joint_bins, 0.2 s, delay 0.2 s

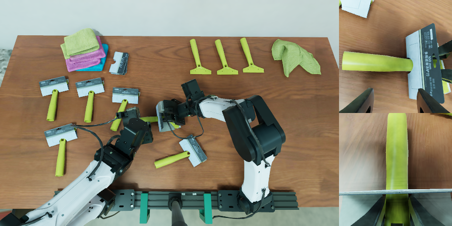R joints 27 124 65 -6 -50 -58, 321 56 19, -11 80 -59, 99 12 -1, 23. L joints -34 65 24 -7 -11 -42, 263 124 95, 66 -18 -73, 12 -94 33, 40. Camera 64 34 794, 34 -1 -94, 0 -100 1

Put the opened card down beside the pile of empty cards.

128 128 128 128 128 128 0 101 158 139 133 106 111 238
